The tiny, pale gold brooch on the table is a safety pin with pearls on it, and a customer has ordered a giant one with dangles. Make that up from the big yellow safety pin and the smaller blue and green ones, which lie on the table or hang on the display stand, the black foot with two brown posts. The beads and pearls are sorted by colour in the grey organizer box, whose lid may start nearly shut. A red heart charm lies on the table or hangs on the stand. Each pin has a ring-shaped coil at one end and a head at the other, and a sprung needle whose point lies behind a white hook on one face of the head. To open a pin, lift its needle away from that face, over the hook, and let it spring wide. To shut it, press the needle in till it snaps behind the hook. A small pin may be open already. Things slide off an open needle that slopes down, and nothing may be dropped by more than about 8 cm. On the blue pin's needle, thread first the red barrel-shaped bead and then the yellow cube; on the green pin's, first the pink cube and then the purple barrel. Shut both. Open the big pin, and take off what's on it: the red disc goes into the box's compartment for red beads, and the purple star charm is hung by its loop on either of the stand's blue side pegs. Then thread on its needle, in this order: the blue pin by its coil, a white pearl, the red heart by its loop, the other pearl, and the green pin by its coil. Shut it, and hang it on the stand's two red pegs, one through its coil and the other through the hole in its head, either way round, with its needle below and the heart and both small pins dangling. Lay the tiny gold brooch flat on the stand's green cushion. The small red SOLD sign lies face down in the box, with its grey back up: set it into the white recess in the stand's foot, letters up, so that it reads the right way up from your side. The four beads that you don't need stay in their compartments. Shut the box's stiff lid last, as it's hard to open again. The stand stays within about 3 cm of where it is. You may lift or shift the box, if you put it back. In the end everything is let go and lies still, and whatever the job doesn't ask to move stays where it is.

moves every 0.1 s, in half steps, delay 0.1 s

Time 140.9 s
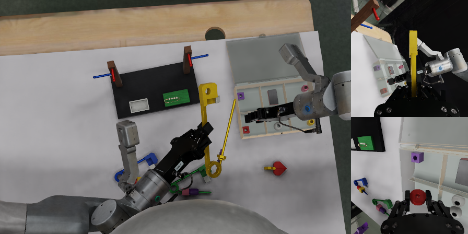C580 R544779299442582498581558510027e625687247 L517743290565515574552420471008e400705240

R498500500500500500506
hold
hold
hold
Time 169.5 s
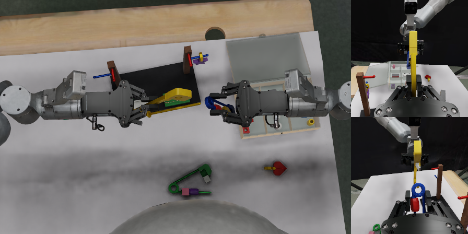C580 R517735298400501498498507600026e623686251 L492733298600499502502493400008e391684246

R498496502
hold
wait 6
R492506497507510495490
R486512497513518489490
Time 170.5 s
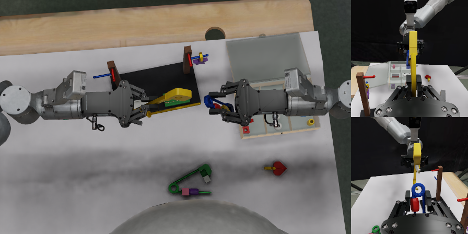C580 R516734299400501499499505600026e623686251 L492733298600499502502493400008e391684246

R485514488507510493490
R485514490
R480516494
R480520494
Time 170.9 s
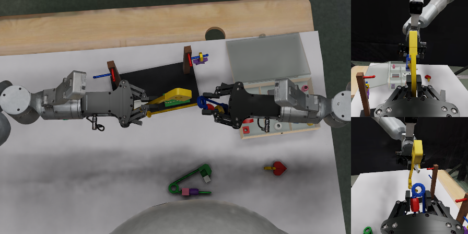C580 R513736298400504506506500600026e623686250 L492733298600499502502493400008e391684246

R471528493
R460534494
R455536491
R455538491
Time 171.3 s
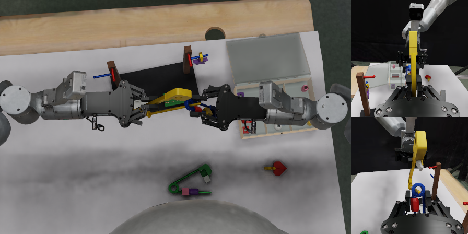C580 R506741298400504506506500600026e620690253 L492733298600499502502493400008e391684246

R455538491
R455536491
R459534492
R465530490
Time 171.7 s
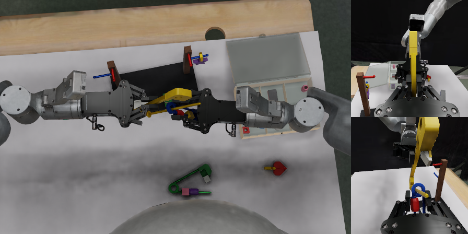C580 R497747298400504506506500600026e614696256 L492733298600499502502493400008e391684246

R473524493
R484516494
R486514495
R486516495
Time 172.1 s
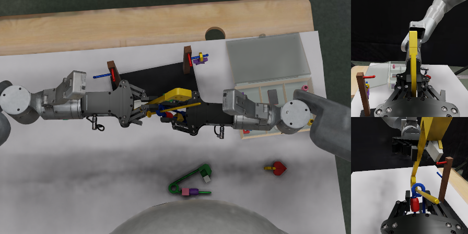C580 R493751297400504506506501600026e610699258 L492733298600499502502493400008e391684246

R487514493
R488512495
R490512495
R490514495
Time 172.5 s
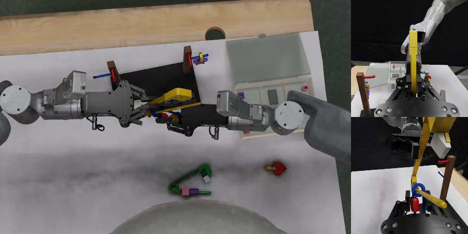C580 R490752297400504505506501600026e608701259 L492733298600499502502493400008e391684246

R490514495
R491510493
R497506494
R498506496
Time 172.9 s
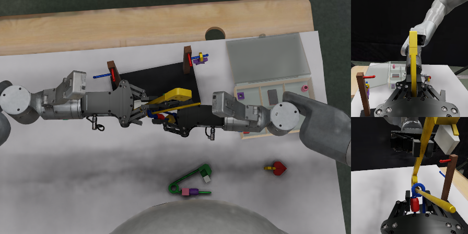C580 R488754297400504506506501600026e607702259 L492733298600499502502493400008e391684246

R500506496
R500506496
R500504496
R501504494
R501504494
R500504496
R500504496
R500504496
R500504496
R500504496
R500504496
R500504496500500500514
R500504496500500500509
R500502498500500500507
hold
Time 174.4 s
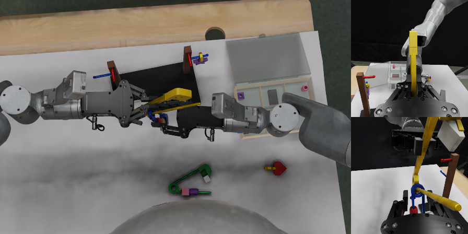C580 R488754296400504505505501600034e606702259 L492733298600499502502493400008e391684246

hold
hold
R530500499498502498493
R560500498496504496493
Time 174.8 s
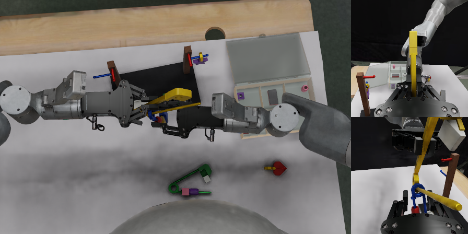C580 R489754296400505506506501600033e607702259 L492733298600499502502493400008e391684246

R564502500496504496500
R552508501491510487500
R548512503484516476500
R552512505481518472500
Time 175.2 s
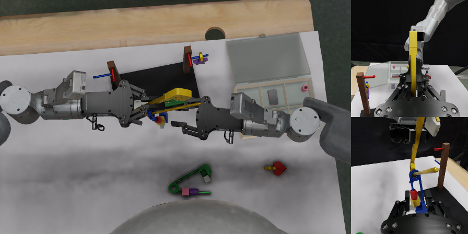C580 R500756296401513511512506599027e615696255 L492733298600499502502493400008e391684246

R550508507482518474500
R548510507482518474500
R546510507482518474500
R546508507482518474500
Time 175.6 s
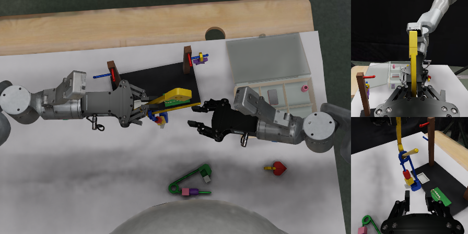C580 R509760297408534520527516595027e623688250 L492733298600499502502493400008e391684246

R546508507482518474500
R548508507483518472500
R546508507484518474500
R545506511484518474500
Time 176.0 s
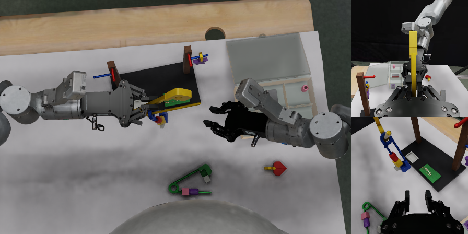C580 R519763297420555525543522588027e627681246 L492733298600499502502493400008e391684246

R545508509482516474500
R543504510484516474500
R543506510484518474500
R543506510484518474500
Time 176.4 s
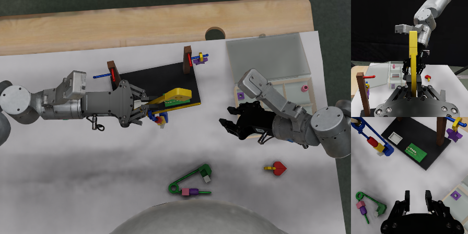C580 R528766298436573526558523578027e628678245 L492733298600499502502493400008e391684246

R543506510484518474500
R543506510484518474500
R539506508484516474500
R539506508484516474500
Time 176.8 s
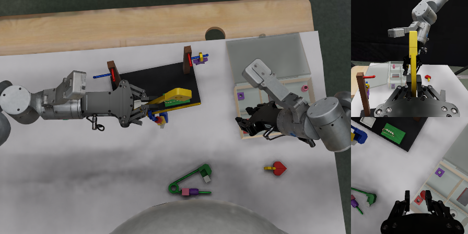C580 R538769299456587523572519566027e628677247 L492733298600499502502493400008e391684246

R539506510484518474500
R541508512482518474500
R541508510482516476500
R523502510491510487500
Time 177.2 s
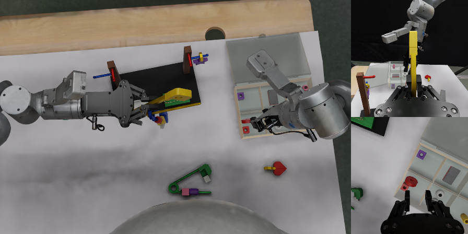C580 R548772299476596514583512554027e625679251 L492733298600499502502493400008e391684246

R519502510493508487500
R525504507490510483500
R523504508491510485500
R511502507497506492500
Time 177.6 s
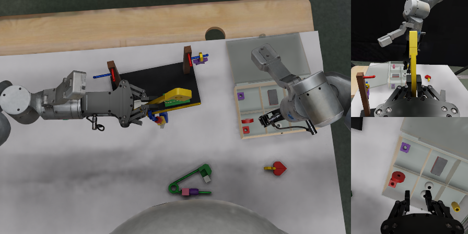C580 R553773300488599509588506547027e623680255 L492733298600499502502493400008e391684246

R512502503495506493500
R512502501493506491500
R514502505495504491500e490488519
R510500505497504494500e492486517
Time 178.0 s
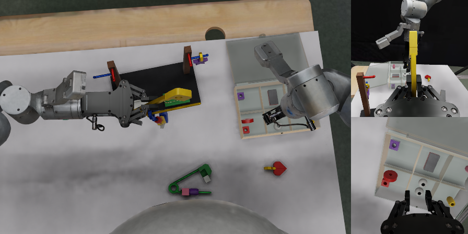C580 R556774300495600504590503543027e621680257 L492733298600499502502493400008e391684246

R513498507497506494500
R512500505497506494500
R510502503497504494500
R504500502
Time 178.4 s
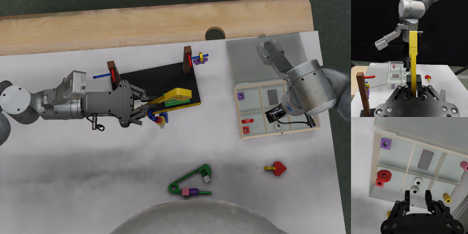C580 R558775301500600502592499540027e620679260 L492733298600499502502493400008e391684246

hold
hold
hold
R502514502
R502530502
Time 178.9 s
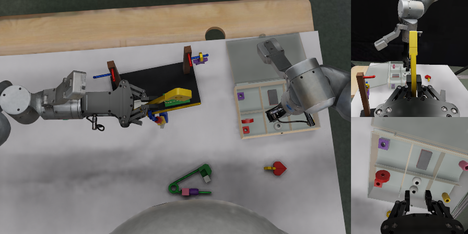C580 R559775301501600502592499539027e619679261 L492733298600499502502493400008e391684246

R502538496
R501534494
R500526496
R498520498
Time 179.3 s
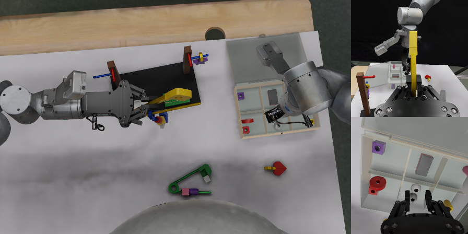C580 R559781302501600502592499539027e618681261 L492733298600499502502493400008e391684246

R498518498
R498512498
R500510496e495494508
R500510498e495494508
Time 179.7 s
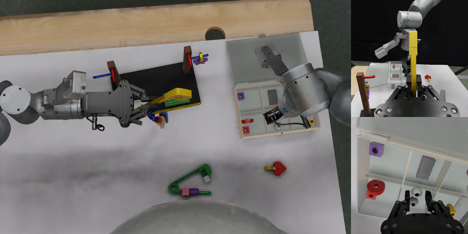C580 R559784301501600501592499539027e617682262 L492733298600499502502493400008e391684246

R502508504
R498510502
R498508500500502500494
R498506498498502500494
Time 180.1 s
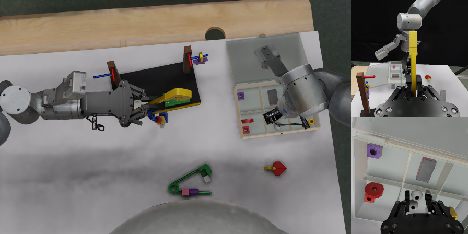C580 R559786301501600501592499539026e617682263 L492733298600499502502493400008e391684246

R500504498500500500475
R500502498500500500478
R500502496500500500482
R500502498500500500482
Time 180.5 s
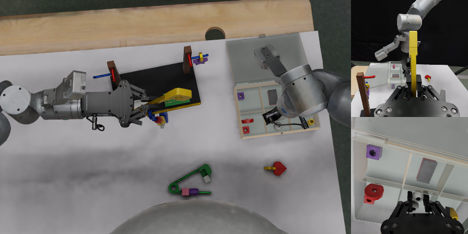C580 R559786302501600501592498539019e617682263 L492733298600499502502493400008e391684246

R500502498500500500482
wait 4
R500472498500500502490 L506502499502500498493
R500442498499500506490 L512502499
R499432508501500506490 L514504499502500498493
R495430510501502514490 L514504499
R487426509500502524490 L514504497502500496493
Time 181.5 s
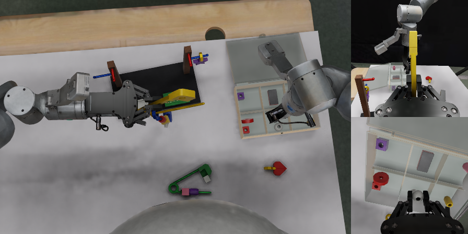C580 R558776301497600500592503539019e620678260 L494733298600498502502495400008e392685247

R493432511500504524490 L512502497
R480436504499506528490 L514504499504500496493
R464438496499506534490 L516504500504498496493
R474458497500504522490 L512504499
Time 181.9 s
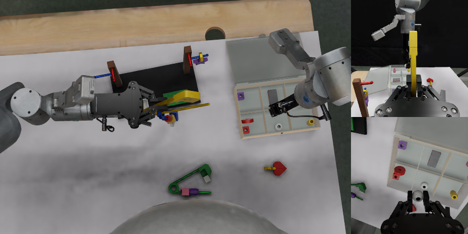C580 R554763301477597499591522536019e625673254 L497734298600496502502497400008e394687248

R476460498500506520490 L512504497502500498493
R460446494499506530490e517478476 L516504498504500496493
R474458499500506522490e512480481 L514502497
R478458500500506522490 L512504497
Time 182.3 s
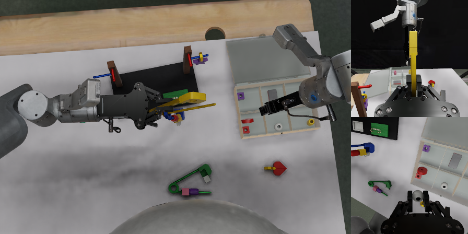C580 R547754300460592499586538533019e628670249 L499735298600494502502499400008e395689249

R463446492497506532490 L516504500502500496493
R476460498500506522490 L514502497
R476464496500506522490 L512504499502500498493
R467456493497506528490 L512502499504500498493
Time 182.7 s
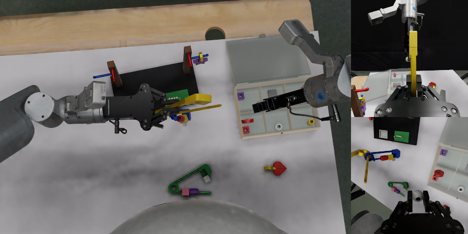C580 R541745299445583499579553529019e630668245 L502735298600492502502500400008e397690250

R474462495498504522490 L512502499
R478468496498504518490 L510502499502500496493
R480472496498504516490 L510502499
R482476496499504514490 L508504499
